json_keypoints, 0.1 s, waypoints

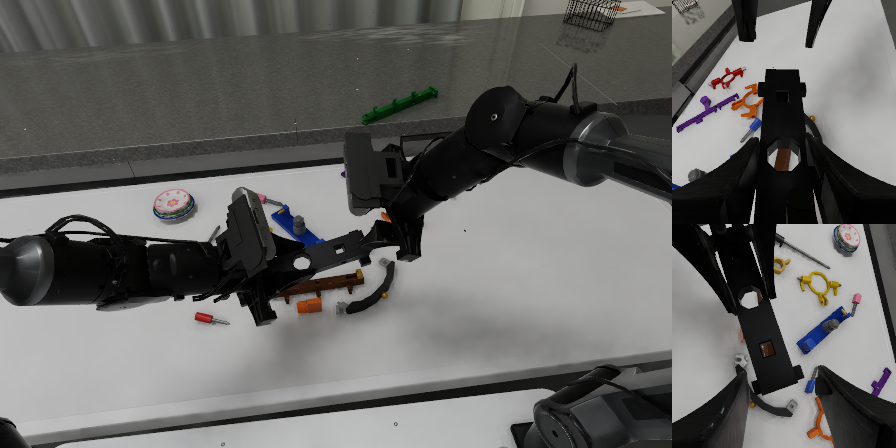R 238 -92 178, 30 52 -80, 94 -2 34, 45. L 226 -2 133, 39 -81 -44, -90 -25 -35, 34. Camera -172 -31 582, 72 -4 -70, -9 -99 -4
{"right": {"points": [202.2, -153.9, 273.6, 207.5, -90.9, 166.5, 268.8, -92.2, 188.6]}, "left": {"points": [179.1, 94.8, 185.7, 201.9, -9.0, 123.8, 250.6, 4.3, 142.9]}}

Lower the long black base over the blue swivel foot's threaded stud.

{"right": {"points": [190.6, -184.0, 272.1, 212.7, -115.7, 170.6, 270.5, -139.0, 188.2]}, "left": {"points": [179.1, 95.1, 185.4, 217.8, -4.7, 130.1, 235.7, 0.2, 137.4]}}
